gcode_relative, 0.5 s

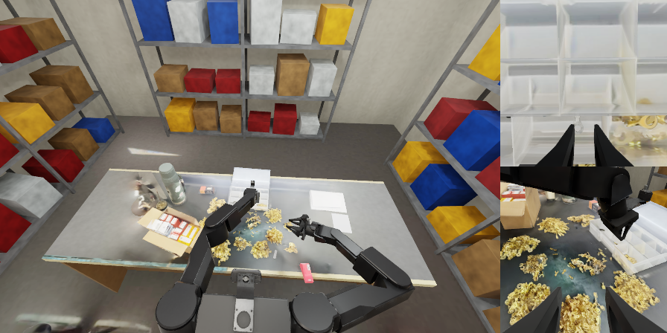R 439 -206 188, 42 87 -26, 90 -43 1, 37. L 668 0 56, 36 -2 -93, -6 -100 0, 16. Camera -100 -19 1156, 70 3 -71, 5 -100 0

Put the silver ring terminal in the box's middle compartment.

T1 G91 G1 X0.0 Y0.0 Z0.0 A0.0 B0.0 C0.0 S37.9
T2 G91 G1 X-61.6 Y21.0 Z46.2 A-0.2 B0.2 C0.5 S30.4
